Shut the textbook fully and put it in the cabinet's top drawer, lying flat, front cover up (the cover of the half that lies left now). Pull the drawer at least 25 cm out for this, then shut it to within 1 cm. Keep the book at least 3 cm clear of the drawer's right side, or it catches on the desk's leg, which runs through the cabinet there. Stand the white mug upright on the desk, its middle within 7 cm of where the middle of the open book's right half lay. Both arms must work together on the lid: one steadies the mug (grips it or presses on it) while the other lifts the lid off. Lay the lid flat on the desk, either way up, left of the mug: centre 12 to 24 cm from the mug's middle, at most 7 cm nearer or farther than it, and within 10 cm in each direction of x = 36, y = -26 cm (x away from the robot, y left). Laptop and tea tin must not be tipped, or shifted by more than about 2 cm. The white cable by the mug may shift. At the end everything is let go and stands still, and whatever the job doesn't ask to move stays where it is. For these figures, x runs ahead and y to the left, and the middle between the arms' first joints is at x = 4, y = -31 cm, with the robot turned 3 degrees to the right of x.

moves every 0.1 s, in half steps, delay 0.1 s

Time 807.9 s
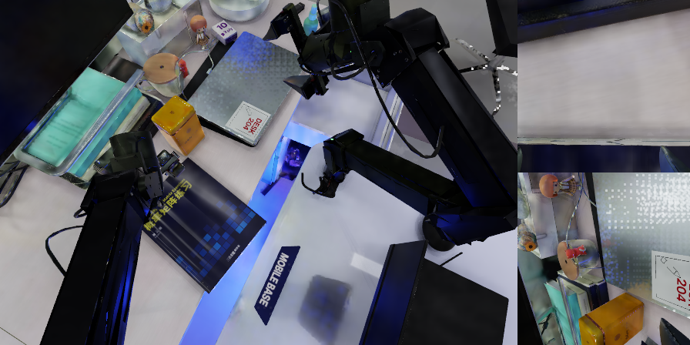C570 R503602351436562546549579463088 L430644295465589529561498579086

R466492482504488503500 L494458479515500508500
R468494481505488502500 L496464475514500506500
R459494469505482502500 L497462459518500504500
R453494461506476504500 L496446453522500507500
R457500459504476503500 L495452451528500501492
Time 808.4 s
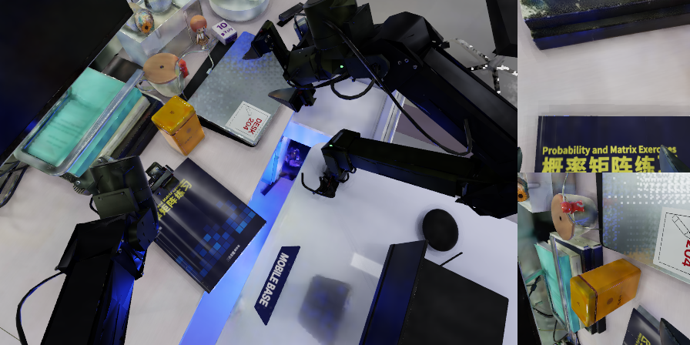C570 R494602341429561534555579473088 L430632286460582541562491578086

R461504455504476503500 L498468443527502495492
R467504458505478502500 L499478446525504492495
R475508459505478502500 L499480446527506491489
R480510456504476500500 L502484443528506488489
R482512455503478501500 L503484445528506488494
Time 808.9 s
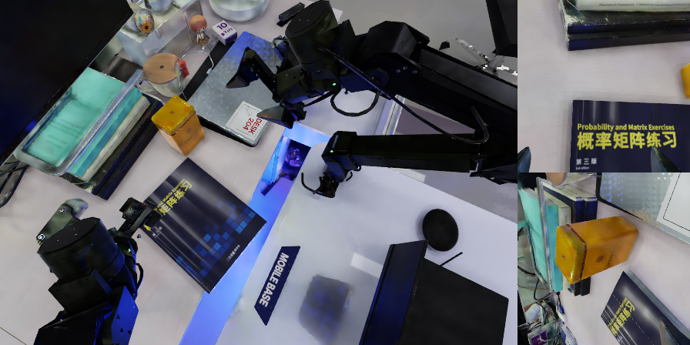C570 R488605328424562518561578486088 L429624271462573557560473575073

R488516455503478501500 L503484445529508487489
R491518453504476500500 L503484440528508485490
R491516455504476500500 L504484442527508486494
R492518454504476498500 L505484444528508488489
R492520450504476498500 L506484441528510488489
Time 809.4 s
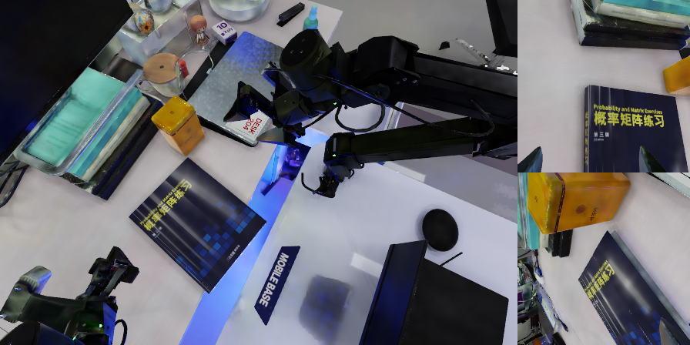C570 R487610315424565501565576500088 L429620255469563571557452567058

R491520453503478501500 L507484443528510488494
R493522456503480501500 L508484442528510488489
R495524455503482501500 L509488439527510486490
R493522456502484499500 L510488441525510487494
R498530456502488499500 L511494469515510490500
